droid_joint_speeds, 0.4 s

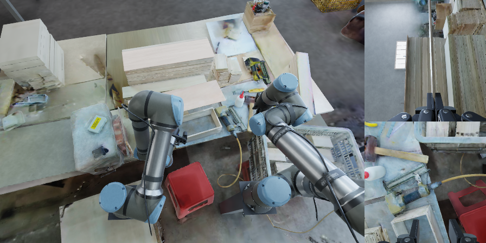R joints -69 -69 -129 -62 87 114, 391 -343 387, 17 -1 -99, -98 6 -17, 39. L joints -106 -150 -136 106 87 90, 467 46 294, 94 -34 0, 0 0 -100, 4. Camera -111 49 1242, 47 -1 -88, -3 -100 0

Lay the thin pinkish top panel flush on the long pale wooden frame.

[-0.01, -0.46, -0.14, 0.44, 0.17, 1.32, 0.83, -0.32, -0.73, 0.25, 0.48, 0.36, 0.02, 1.00]
